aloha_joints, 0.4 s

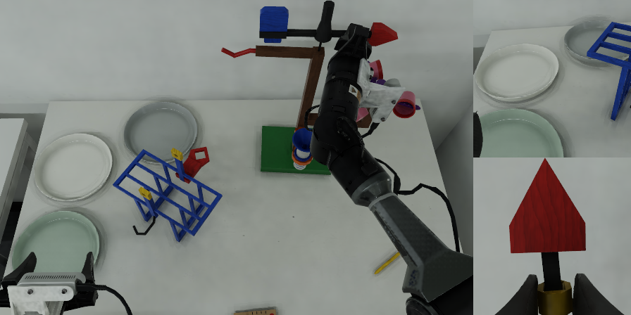R joints 28 101 -92 91 -45 7, 515 -191 398, 96 -27 -6, -3 8 -100, 19. L joints -1 14 -14 2 25 -2, 191 301 208, 93 4 -36, 2 -100 -6, 88. Camera -12 5 912, 50 0 -87, 0 -100 0
[-0.023, 0.250, -0.250, 0.032, 0.431, -0.030, 0.99, 0.490, 1.758, -1.613, 1.587, -0.779, 0.124, 0.22]

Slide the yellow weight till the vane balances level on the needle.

[-0.023, 0.250, -0.250, 0.032, 0.431, -0.030, 1.00, 0.507, 1.775, -1.619, 1.573, -0.800, 0.101, 0.09]
